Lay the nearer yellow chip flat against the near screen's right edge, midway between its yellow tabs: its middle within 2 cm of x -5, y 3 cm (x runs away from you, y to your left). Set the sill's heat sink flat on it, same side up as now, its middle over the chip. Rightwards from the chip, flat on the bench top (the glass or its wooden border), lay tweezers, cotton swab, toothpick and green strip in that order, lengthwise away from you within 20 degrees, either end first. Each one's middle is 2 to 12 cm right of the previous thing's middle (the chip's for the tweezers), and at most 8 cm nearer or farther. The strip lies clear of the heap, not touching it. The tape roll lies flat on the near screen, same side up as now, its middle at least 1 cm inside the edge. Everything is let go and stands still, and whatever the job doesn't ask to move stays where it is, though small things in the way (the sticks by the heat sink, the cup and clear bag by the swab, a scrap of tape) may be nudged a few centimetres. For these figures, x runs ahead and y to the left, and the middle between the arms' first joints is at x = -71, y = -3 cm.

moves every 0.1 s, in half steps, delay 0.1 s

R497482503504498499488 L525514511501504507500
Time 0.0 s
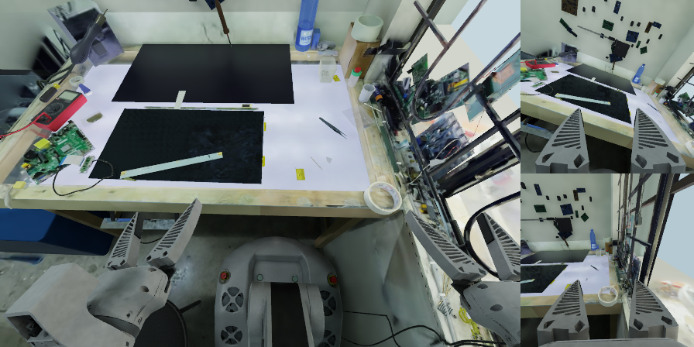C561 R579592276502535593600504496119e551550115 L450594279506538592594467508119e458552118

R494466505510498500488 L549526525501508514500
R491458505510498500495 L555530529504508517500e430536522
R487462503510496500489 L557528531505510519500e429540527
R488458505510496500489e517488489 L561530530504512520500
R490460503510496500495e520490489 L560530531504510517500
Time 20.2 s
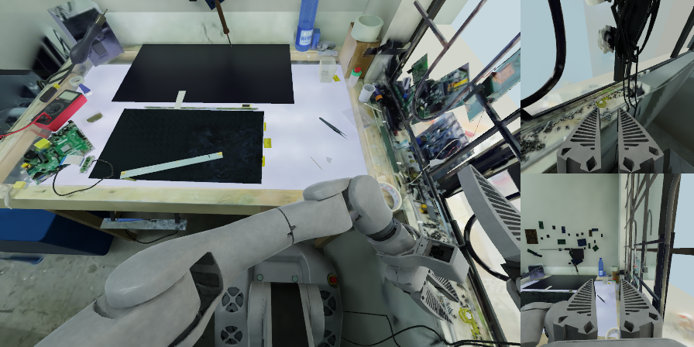C561 R572560281495507600600502505059e560546111 L595633237564551443434498424040e465562252

L511500504500504497500
L511500504499504498500
L509502498
L507502496
L503502497
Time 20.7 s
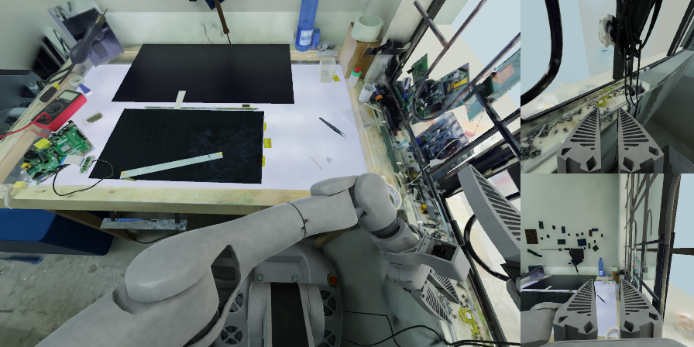C561 R572560281495507600600502505059e560546111 L597635237563551441432498426040e471558254

L500504497e501488507
L500506497e504488507
L500504510
L502506509
L500500500500500500500
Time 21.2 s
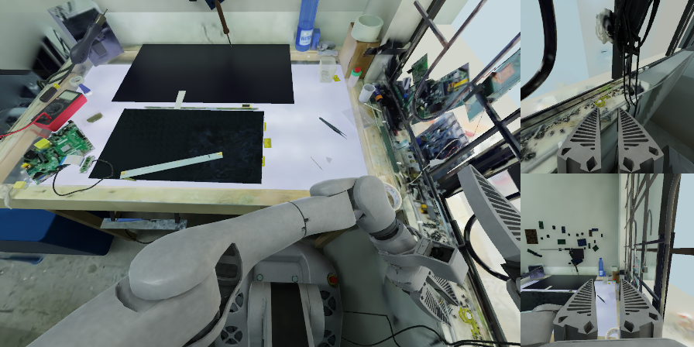C561 R572560281495507600600502505059e560546111 L597636236563550440431498427040e472557254

hold
hold
hold
L501498502
L501496502
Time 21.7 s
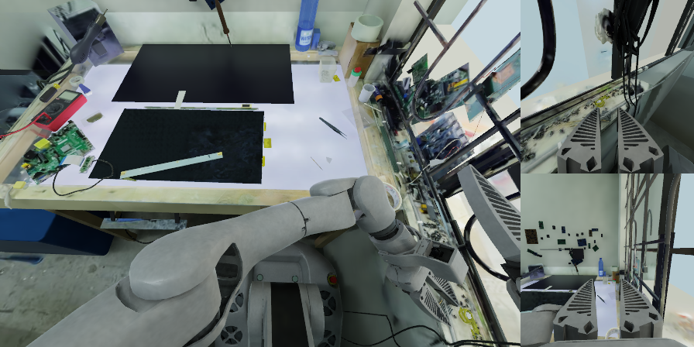C561 R572560281495507600600502505059e560546111 L597636236562550440431498427040e472557254

L501496502500500500473
L501496502500500500473
L501498502499500498489
L502498499499500498493
L502498499500500500493
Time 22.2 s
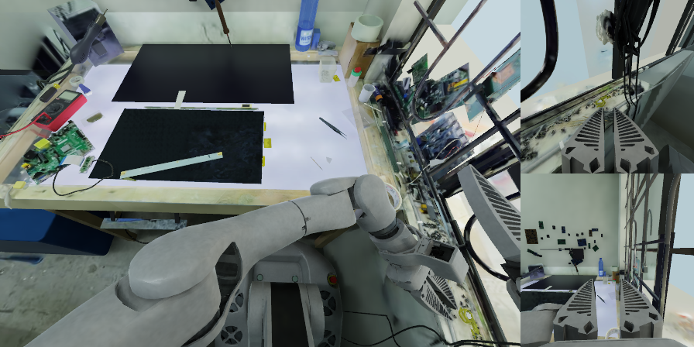C561 R572560281495507600600502505059e560546111 L597635237562550440431499427020e472557255

L500498497500500500493
L494478505
L489460512
L493468511
L495490504
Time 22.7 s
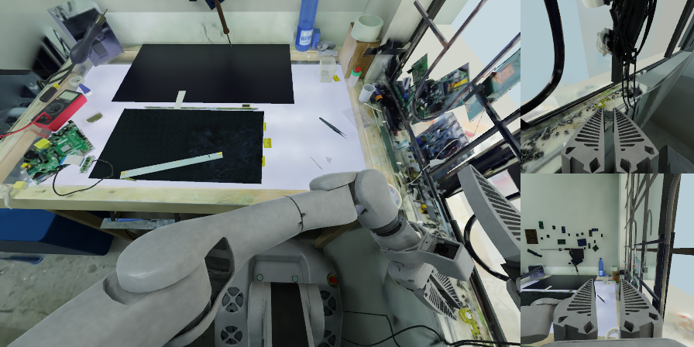C561 R572560281495507600600502505059e560546111 L596631238562550440431499427020e469556256

hold
L500496500e502490506
L500496500e502490506
L502496506
hold
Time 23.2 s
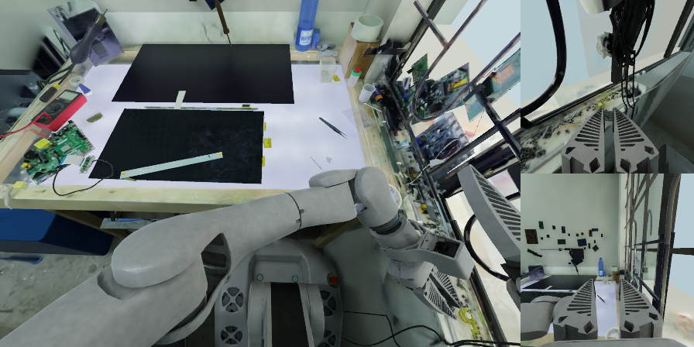C561 R572560281495507600600502505059e560546111 L595630238562550440431499427020e468555257

hold
hold
L480488517
L459478539
L447474549
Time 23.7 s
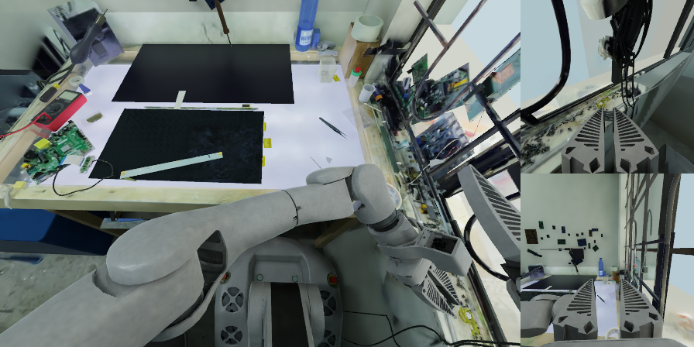C561 R572560281495507600600502505059e560546111 L592628241563550440432498427020e465554258

L467482530
L469488531500490500490
L459486544499482498490e426486511
L456494544498482501504e431484510
L455496553500478503500
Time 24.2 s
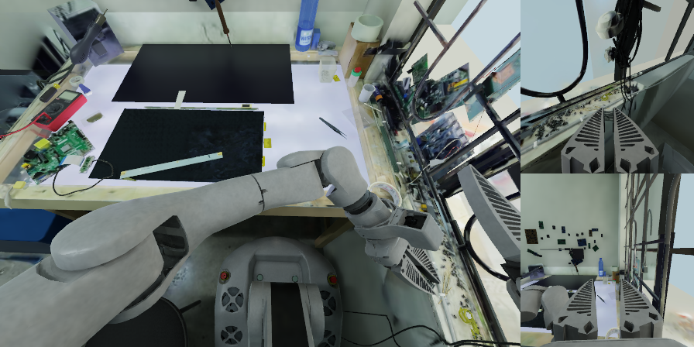C561 R572560281495507600600502505059e560546111 L583624251568549446438499421020e452552260

L456496557500470503490
L462504542500476503490
L459504539498476501504
L455500550498470501500
L461504537498476501490
